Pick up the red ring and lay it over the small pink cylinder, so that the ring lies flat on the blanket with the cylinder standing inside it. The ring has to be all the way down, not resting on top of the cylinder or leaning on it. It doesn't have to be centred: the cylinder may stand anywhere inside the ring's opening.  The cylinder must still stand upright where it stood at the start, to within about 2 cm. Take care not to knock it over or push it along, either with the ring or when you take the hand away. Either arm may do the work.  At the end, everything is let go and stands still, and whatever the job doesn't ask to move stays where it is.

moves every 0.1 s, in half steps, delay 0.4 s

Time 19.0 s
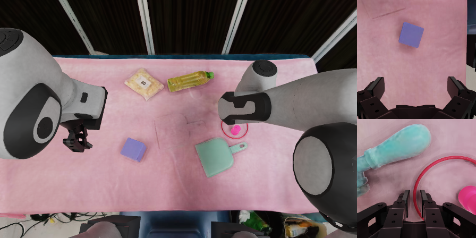C569 R562710339500600500494500400020e564563260 L441639297501600496494496400085e431552181

hold
hold
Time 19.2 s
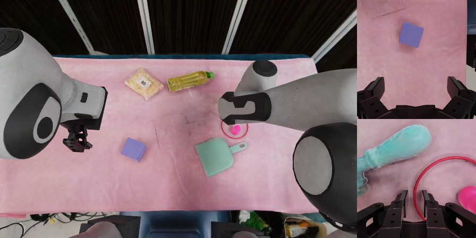C569 R562710339500600500494500400020e564563260 L441639297501600496494496400085e431552181

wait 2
R500478498
R500456498
R500418498
R498384496
R497354492
R495340487
R492340483500500504540
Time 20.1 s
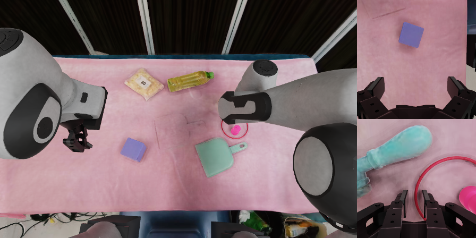C569 R562708340500600500494500400020e564562259 L441639297501600496494496400085e431552181

R492346481500498504540
R492394479497498506540
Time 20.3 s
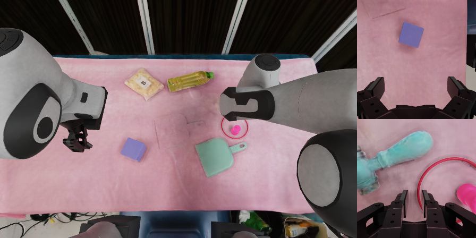C569 R563702341501600500494500400020e563560256 L441639297501600496494496400085e431552181

R490438481497496506540
R490478483497496508540
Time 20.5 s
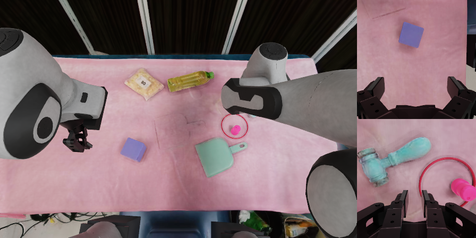C569 R563688342502600501493501400021e562554248 L441639297501600496494496400085e431552181

R490498485497496508529
R490502483495496507518
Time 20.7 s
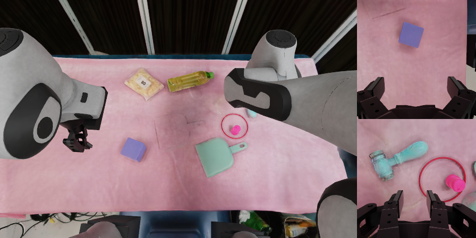C569 R563677341503600501492501400044e561551241 L441639297501600496494496400085e431552181

R490502485495496507506
R488502484497496508500
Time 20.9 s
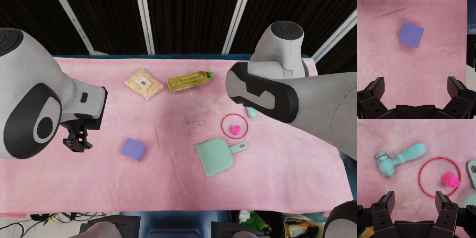C569 R563674341503600502492502400061e561550239 L441639297501600496494496400085e431552181

R488502486497496508500
R488502486497496508500
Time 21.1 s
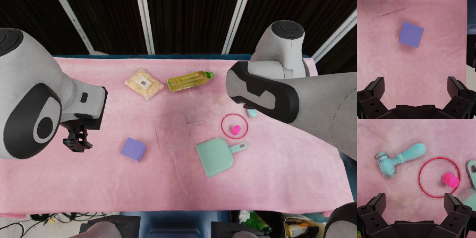C569 R563674341503600502492502400081e561550239 L441639297501600496494496400085e431552181

R488502486497496508500
R488502486497496508500
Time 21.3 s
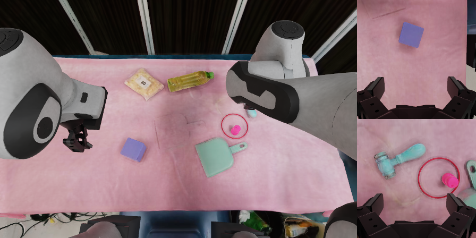C569 R563674341503600501492501400085e561550239 L441639297501600496494496400085e431552181

R488502486497496508500
R492500487497496506500
R497500490
R499498494
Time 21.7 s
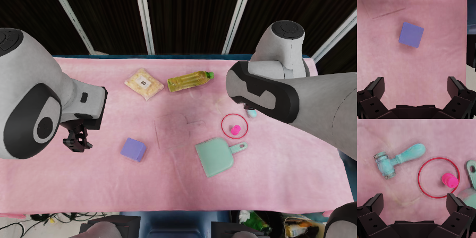C569 R563674341503600501492501400085e561550239 L441639297501600496494496400085e431552181

R498496496
R498496496
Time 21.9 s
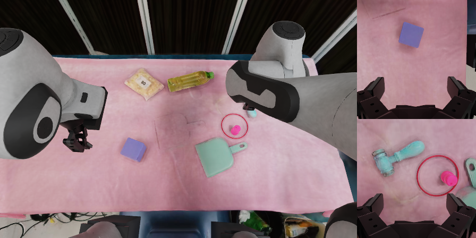C569 R562675340500600500493500400085e561550239 L441639297501600496494496400085e431552181

R498496496
R498496496
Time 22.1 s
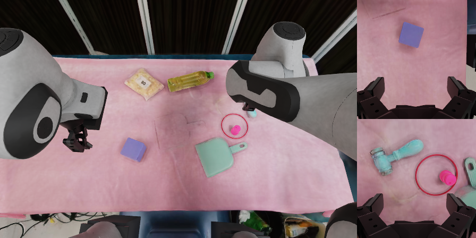C569 R562675340500600500493500400085e561550239 L441639297501600496494496400085e431552181

R498496496
R498496496
R500496496
R500496496
R500496496
R500496496
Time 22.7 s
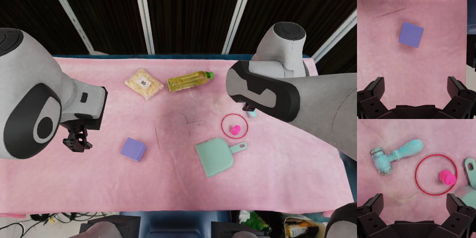C569 R562675340500600500494500400085e561550239 L441639297501600496494496400085e431552181

R500496498
R500496498
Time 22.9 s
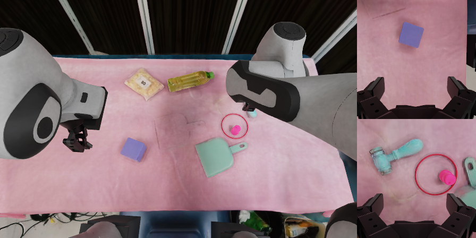C569 R562675339500600500494500400085e561550239 L441639297501600496494496400085e431552181

R500494498
R500494498
R500494498
R500494498
R500494498
R500496498
R500496498
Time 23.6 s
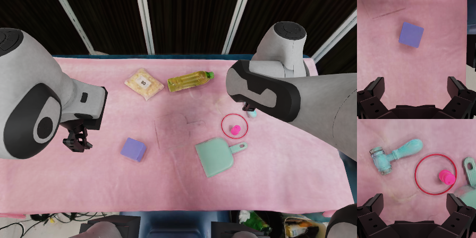C569 R562674339500600500494500400085e561550238 L441639297501600496494496400085e431552181

done
